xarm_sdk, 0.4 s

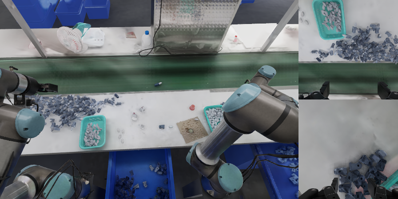R 461 -651 105, 0 1 -100, -79 61 0, 58. L 381 440 428, 48 -1 -88, 2 100 -1, 87. Camera -93 -2 1047, 54 -4 -84, -5 -100 1
right.set_servo_cartesian([461.2, -651.4, 104.7, 179.8, 0.3, -127.5])
right.set_gripper_position(563)
left.set_servo_cartesian([381.0, 439.6, 428.1, -179.5, 28.6, 179.4])
left.set_gripper_position(849)

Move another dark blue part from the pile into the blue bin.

right.set_servo_cartesian([454.1, -652.9, 92.5, 179.8, 0.2, -155.2])
right.set_gripper_position(558)
left.set_gripper_position(850)
